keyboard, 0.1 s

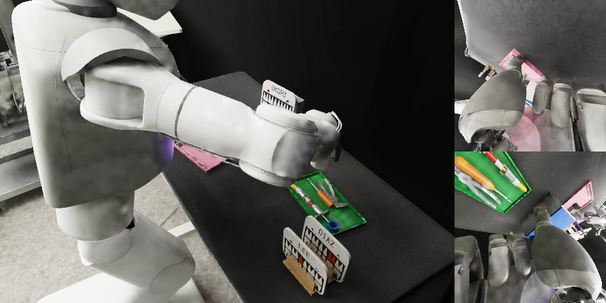R 249 691 811, -9 98 16, -87 0 -50, 78, tips -62 -49 201, -60 -140 200, -30 -74 98, -9 -79 96, 11 -86 85. L -164 807 1078, 27 89 -36, 76 3 65, 62, tips -59 58 199, -57 134 200, -25 80 101, -5 81 94, 14 86 83. Camera 819, 0 63 77, 100 0 0

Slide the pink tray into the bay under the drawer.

R> z2 L> d2 s3 k1 z2
